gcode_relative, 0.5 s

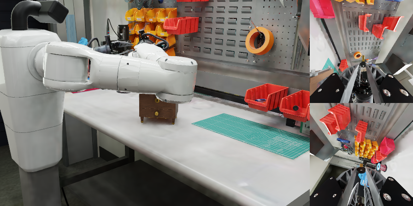R 535 78 317, 71 70 7, 23 -13 -97, 23. L 501 135 301, 82 -53 20, -19 7 98, 18. Camera -434 -978 471, 67 69 -28, 72 -70 0

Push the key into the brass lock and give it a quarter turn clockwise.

T1 G91 G1 X-19.8 Y-29.2 Z-24.2 A-15.7 B-14.0 C2.4 S0.0
T2 G91 G1 X-2.8 Y19.5 Z-16.0 A18.5 B-4.0 C-9.8 S18.1
